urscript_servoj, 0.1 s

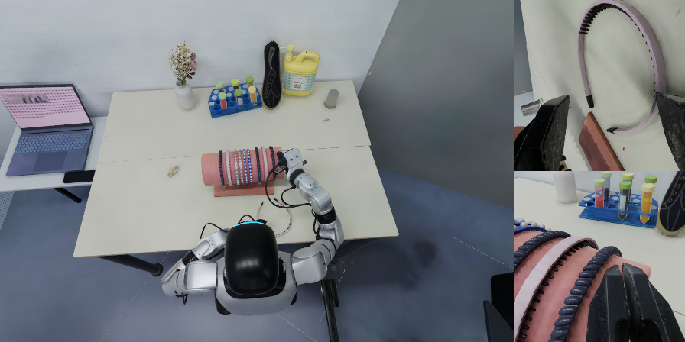R joints -38 -37 -4 -24 53 61 -5, 392 -114 206, 88 42 -23, 44 -90 1, 0. L joints -8 38 -36 -36 57 -16 -42, 185 -28 50, 34 -78 -53, -22 49 -85, 57. Camera -100 -10 1057, 45 -2 -89, -8 -100 -2
servoj([-0.6688, -0.6385, -0.0700, -0.4202, 0.9296, 1.0628, -0.0815]) # right
rq_move(255) # right
servoj([-0.1448, 0.6705, -0.6245, -0.6303, 0.9971, -0.2822, -0.7245]) # left
rq_move(78) # left

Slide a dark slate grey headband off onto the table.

servoj([-0.6592, -0.6438, -0.0603, -0.4145, 0.9379, 1.0934, -0.0870]) # right
servoj([-0.1281, 0.6981, -0.6089, -0.6464, 0.9830, -0.2880, -0.7153]) # left
rq_move(76) # left
